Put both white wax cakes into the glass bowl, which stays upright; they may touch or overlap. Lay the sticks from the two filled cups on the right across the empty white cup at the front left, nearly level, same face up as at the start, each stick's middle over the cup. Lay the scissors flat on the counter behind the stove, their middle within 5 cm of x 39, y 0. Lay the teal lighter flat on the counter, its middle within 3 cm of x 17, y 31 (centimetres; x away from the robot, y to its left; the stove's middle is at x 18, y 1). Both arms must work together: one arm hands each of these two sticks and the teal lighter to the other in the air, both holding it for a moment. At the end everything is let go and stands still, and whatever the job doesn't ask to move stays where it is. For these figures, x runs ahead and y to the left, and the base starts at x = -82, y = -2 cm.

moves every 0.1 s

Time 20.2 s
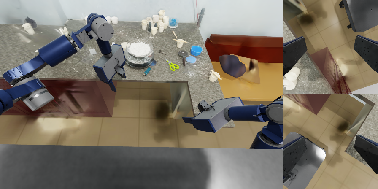C558 R555638312474588539583500556086e595631254 L470641355513599494457500410086e411581311 E500557

B519501500
B519501500
B519501500
B519502500
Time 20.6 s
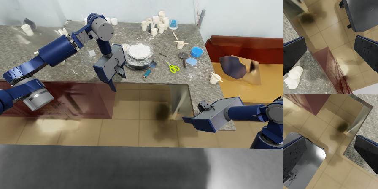C557 R558636312474588539583500555086e598629253 L474640356513599494456500410086e414579312 E500557

B519502500
B519502500
B519501500
B519501500
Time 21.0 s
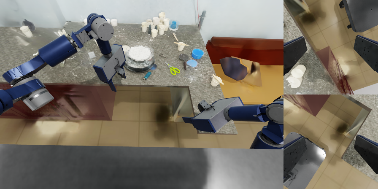C557 R559636315474588539583500556086e599629256 L474639357513599494457500410086e415579313 E500557

B519501500
B519501500
B519501500
B519501500
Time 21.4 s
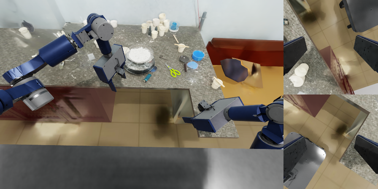C557 R558636314474588539583500555086e597629254 L473640357513599494456500410086e414580313 E500557

B519501500
B519501500
B519501500
B519501500
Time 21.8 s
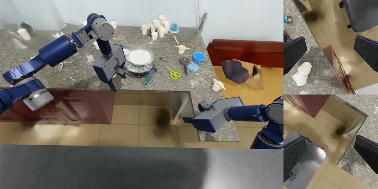C557 R561635314474588539582500557086e602628256 L476638356513599494458500409086e417578312 E500557

B519501500
B519501500
B519501500
B519502500
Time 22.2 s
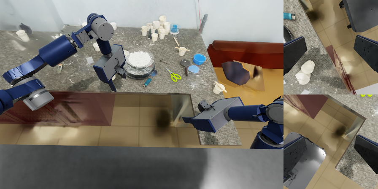C557 R559635312475588539584500555086e599628252 L475639356513599494456500410086e416579312 E500557

B519502500
B519502500
B519501500
B519501500
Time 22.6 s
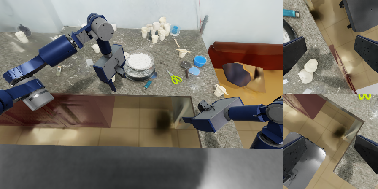C557 R560637313474588539583500555086e600630255 L475640357513599494457500410086e416580313 E500557

B519501500
B519501500
B519501500
B519501500
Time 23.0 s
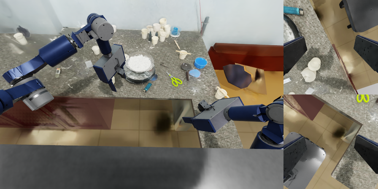C557 R560641313474588539583500556086e600634255 L474644355513599494458500409086e416584311 E500557

B519501500
B519501500
B519501500
B519501500
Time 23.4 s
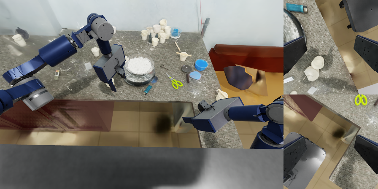C557 R559638313474588539584500555086e598631254 L474642357513599494456500410086e415581313 E500557

B519501500
B519501500
B519502500
B519502500
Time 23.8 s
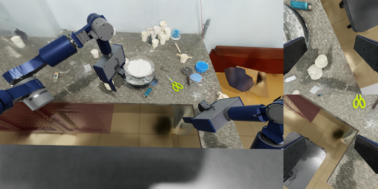C557 R560635310474588539583500556086e600628251 L474638353513599494457500410086e416578308 E500557

B519502500
B519501500
B519501500
B519501500
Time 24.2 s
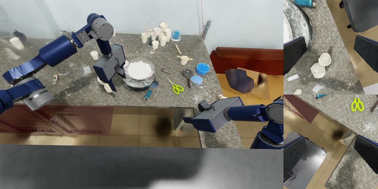C557 R560637312474588539583500555086e600630253 L476641356513599494456500410086e416580312 E500557

B519501500
B519501500
B519501500
B519501500
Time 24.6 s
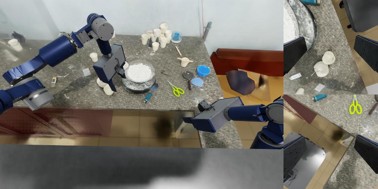C557 R560636311475588539584500555086e599629251 L475639355513599494456500410086e416579311 E500557

B519501500
B519501500
B519501500
B519501500
